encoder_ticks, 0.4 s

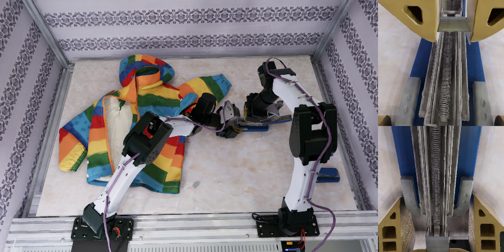R joints 5 116 91 -62 -21 96, 387 -208 71, 0 36 -93, -100 0 -1, 10. L joints -39 146 97 19 42 21, 389 -184 11, 4 -93 -38, -100 -4 0, 59. Camera -150 8 953, 49 1 -87, -2 -100 -1
2102,3363,3085,1338,1807,3138,10,1601,3708,3150,2269,2527,2290,59

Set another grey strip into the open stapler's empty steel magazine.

2110,3372,3078,1357,1790,3159,0,1601,3708,3152,2252,2531,2297,45
